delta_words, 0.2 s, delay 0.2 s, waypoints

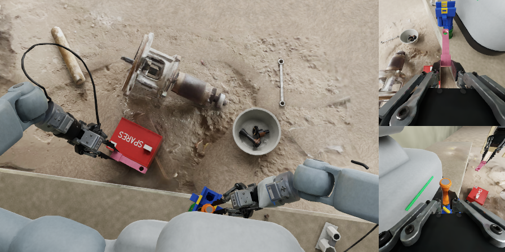R 54 1192 23, -82 52 -22, -26 1 97, 14. L -215 1232 180, 61 73 -31, -46 0 -89, 24. Camera 1551, 0 98 21, 100 0 0

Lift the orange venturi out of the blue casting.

R right 104 down 6 away 38 cw 24 close 14 L up 1 tipaway 0 close 24
